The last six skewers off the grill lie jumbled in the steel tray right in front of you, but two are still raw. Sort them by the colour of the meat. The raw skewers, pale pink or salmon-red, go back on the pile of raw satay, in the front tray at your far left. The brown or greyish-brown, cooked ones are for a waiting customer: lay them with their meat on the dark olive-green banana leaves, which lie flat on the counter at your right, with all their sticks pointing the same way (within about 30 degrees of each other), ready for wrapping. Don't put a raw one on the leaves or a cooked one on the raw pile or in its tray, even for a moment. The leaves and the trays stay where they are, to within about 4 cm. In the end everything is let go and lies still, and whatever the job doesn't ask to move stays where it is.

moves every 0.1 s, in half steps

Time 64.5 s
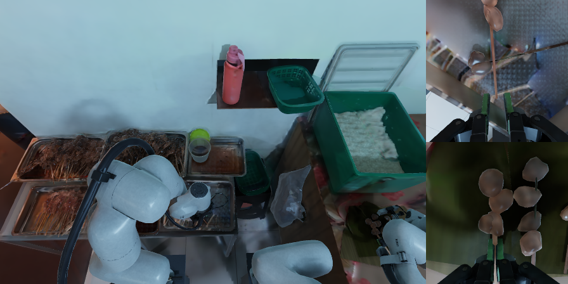C556 R677760302497600507596501529006e595663217 L488801341500600500576500564023e449637311

R501506506
hold
hold
hold
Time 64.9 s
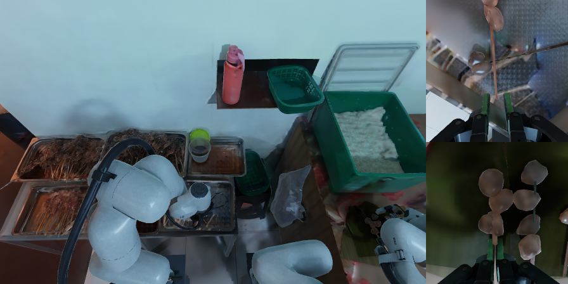C556 R677761303499600506596500528006e596662218 L488801341500600500576500565023e449637311

hold
hold
R497498499501500502522 L501514497
R497498499501500502522 L502530495500498500500
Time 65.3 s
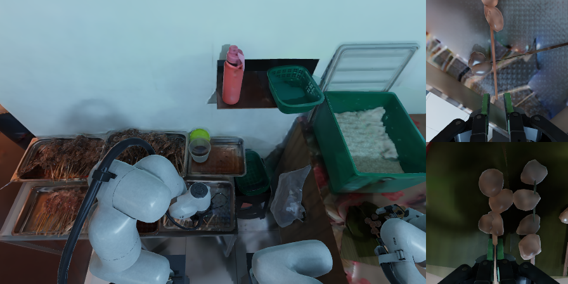C556 R677761303499600506596500528010e596662218 L488802341500600500576500565023e450638312

R497490499501500502522 L502548495
R497484499501500502513 L505562496498496501500
R497456499 L507562497
R497430499 L506560499
